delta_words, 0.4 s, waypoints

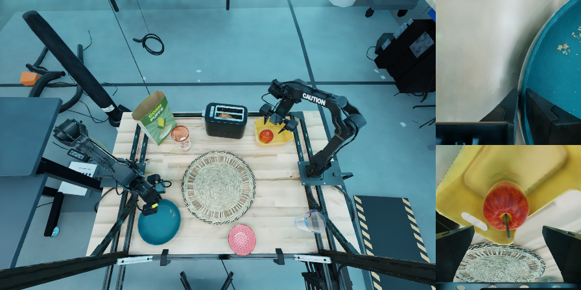R 274 806 477, -19 95 -24, 77 -1 -64, 80. L -284 899 132, 29 93 -23, 13 -28 -95, 6. Camera 933, -1 91 42, 100 1 0

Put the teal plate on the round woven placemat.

L left 1 up 6 tipaway 0 close 6
